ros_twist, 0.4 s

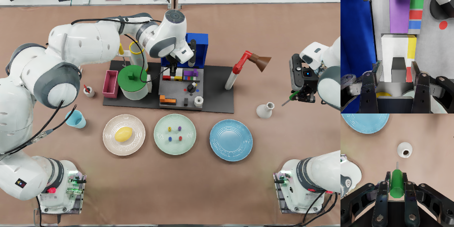R 269 -435 281, 0 1 -100, 100 -8 0, 22. L 495 21 85, 1 2 -100, -100 6 0, 49. Camera -81 26 1034, 34 1 -94, 0 -100 -1

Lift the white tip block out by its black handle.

right_twist: {linear: {x: 0.000, y: 0.000, z: 0.000}, angular: {x: 0.00, y: 0.00, z: 0.00}}
right_gripper: {position: 0.000}
left_twist: {linear: {x: 0.002, y: 0.002, z: 0.000}, angular: {x: 0.00, y: 0.01, z: 0.00}}
left_gripper: {position: 0.049}
